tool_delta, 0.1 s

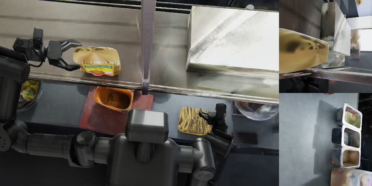R 405 1232 317, 1 63 77, 100 -2 0, 107. L -245 769 415, 96 29 3, 3 0 -100, 86. Camera 1416, -1 95 32, 100 1 0

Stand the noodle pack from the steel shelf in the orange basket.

R485477503498498505500 L498502523492502502496
